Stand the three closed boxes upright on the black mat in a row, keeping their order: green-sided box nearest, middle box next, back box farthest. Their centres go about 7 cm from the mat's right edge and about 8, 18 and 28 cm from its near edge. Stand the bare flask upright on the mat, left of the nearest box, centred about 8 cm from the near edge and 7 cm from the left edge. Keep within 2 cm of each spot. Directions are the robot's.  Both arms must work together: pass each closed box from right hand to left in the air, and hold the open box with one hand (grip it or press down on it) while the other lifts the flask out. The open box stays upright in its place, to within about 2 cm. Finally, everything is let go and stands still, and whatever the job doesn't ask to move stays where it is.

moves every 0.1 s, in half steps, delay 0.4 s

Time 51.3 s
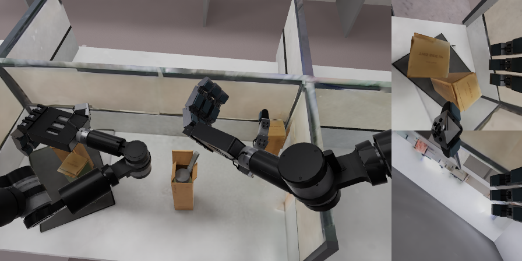C554 R533639368557469576582517446093e601568304 L400696384493600503406494465090e407677318

R525620574494526497500e445588559
R532636569495528492500e441604555
R535644561497526490500e440614547
R538648549499524490500e443620537
R537640537501522488500e446620525
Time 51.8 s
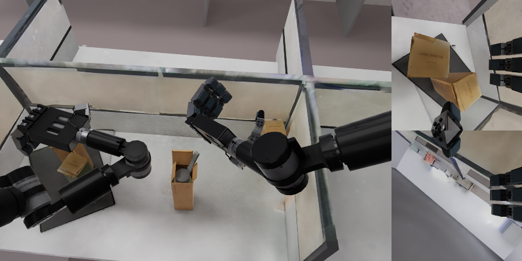C554 R536657383568472567572514432093e593581314 L400696384493600503406494465090e407677318

R534628523503518488500e451616512
R527612510503514490500e458604504
R520590502503510492500e468586497
R516566497503506494500e475564494
R508538497e486538495
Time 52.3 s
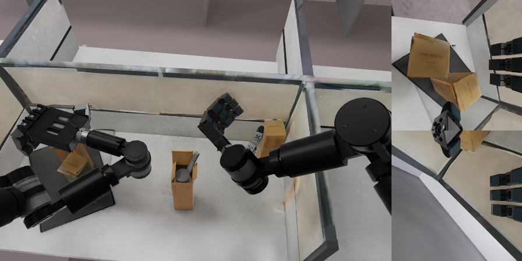C554 R546693397579466550556509417093e579609324 L400696384493600503406494465090e407677318

R502514498e494516499
hold
hold
hold
hold
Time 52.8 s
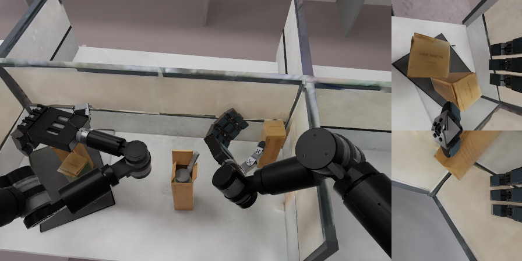C554 R551711397581460544551508414093e572627324 L400696384493600503406494465090e407677318

R512500501500502500488
R524498500500502500488
R528496500
R530496499
R530498499e531498507
R526498500e529500506
R526498502
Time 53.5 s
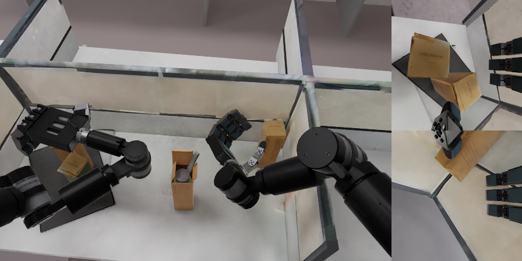C554 R552711397581461544550508414081e573627324 L400696384493600503406494465090e407677318

R526498502
R528500502
R528500502
R516500501
R503506506500498500488
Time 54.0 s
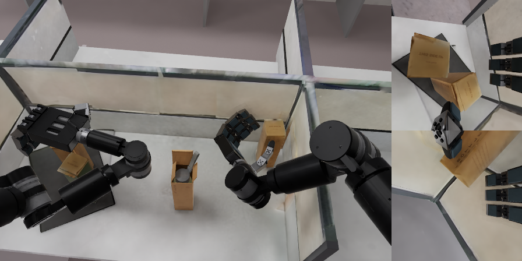C554 R559711397581460544550508414080e579625326 L400696384493600503406494465090e407677318

R495514508500498500488
R497510506
R498506500500500500476
R500500500500500500479
hold
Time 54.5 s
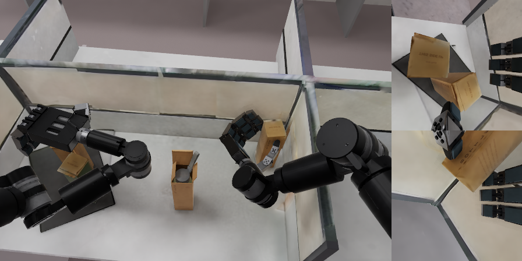C554 R564711398581461544551508414067e582625326 L400696384493600503406494465090e407677318

hold
hold
hold
hold
R496490498
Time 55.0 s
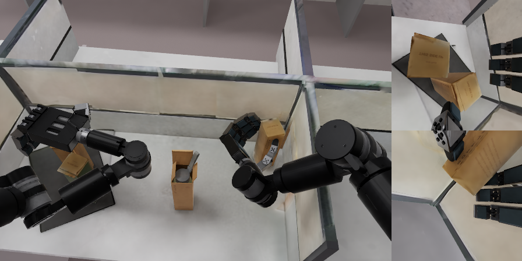C554 R564712399581460544551508414044e582626326 L400696384493600503406494465090e407677318

R492478497
R492472495
R490470497
R492472497
R492472497
R494482499
R498492500
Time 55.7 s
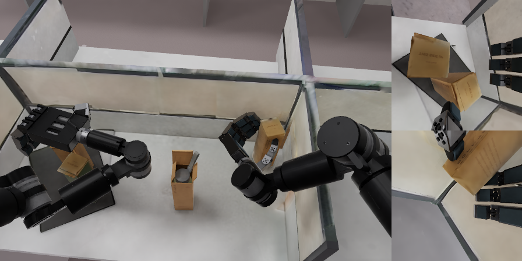C554 R563709397581461544550508414044e582623326 L400696384493600503406494465090e407677318

hold
hold
hold
L517494511500508498500e502496502
L565478536501528490500e511486507
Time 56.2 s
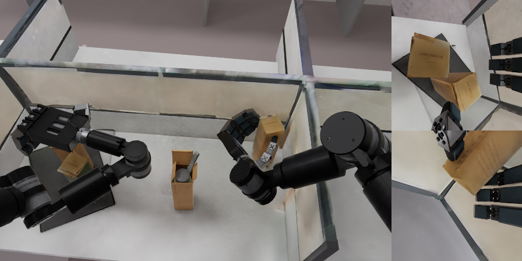C554 R562704397581461544550508414044e581619326 L400696384493600503406494465090e408677318

L632454563503552484500e521472514
L699426571506576479500e532458521
L756396556508596481500e536446525
L795372517511608487500e538438525
L810358463516616495500e538432525
L681416460510568497500e521460514
L664424429512564503500e521458512
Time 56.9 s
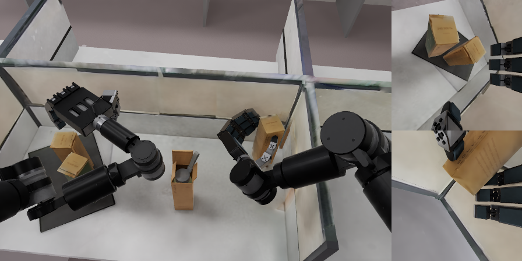C554 R562704397581461544550508414044e581619326 L432684396506600506401506509090e412671321

L706410378517586511500e525444516
L711410345519592510500e527440514
L643444363515568511500e521454508
L579472411511540507500e510472505
L529492463504516504500e504488502
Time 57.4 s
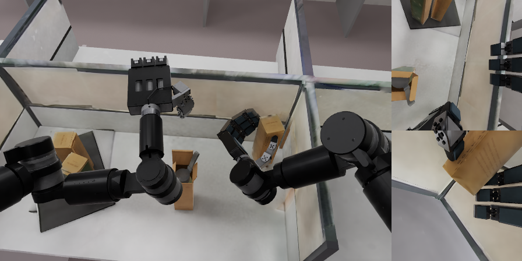C554 R562704397581461544550508414044e581619326 L486661389513599506431505573090e418659326

L503498494
hold
hold
hold
R498498502498498498500e502496500
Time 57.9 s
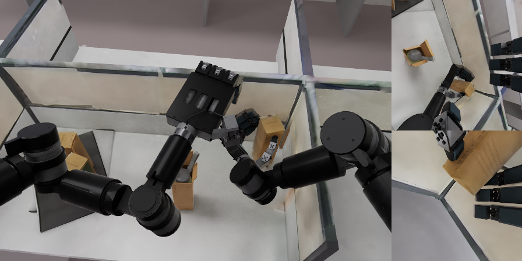C554 R562704397581461544550508414044e581619326 L521647361512599511479491597090e423649328

R495492506496490496500e516484501
R489484507492480497500e536468503
R481474508488470495500e556454501
R472462502486462495500e572442496
R459452490486454499500e583434489
R445440473488446503500e593430480
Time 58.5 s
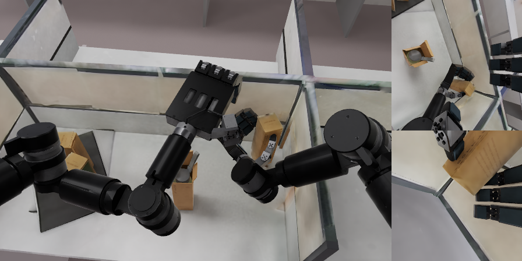C554 R560703397577461550556505417044e584616326 L521647361512599511479491597090e423649328

R434426452492442505500e596432470
R426412432497440508500e597438461
R422404416501440512500e595446456
R425398404505442514500e588456452
R435400399507446513500e578464453
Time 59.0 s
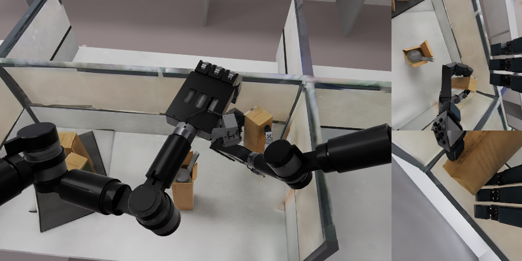C554 R551693395552465578582495443044e601602324 L521647361512599511479491597090e423649328

R447412404509454513500e562474456
R463432423507466511500e547484468
R480458454505480508500e526492480
R494484482502494504500e511498493
hold
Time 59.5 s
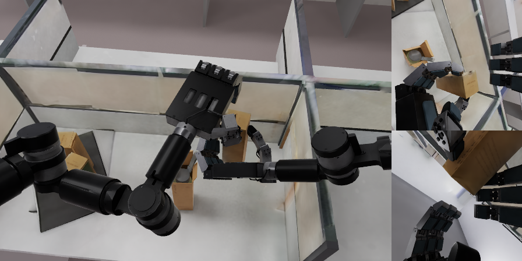C554 R529667370503465594600504498044e625589313 L521647361512599511479491597090e423649328

hold
hold
hold
R500488500
R500476500
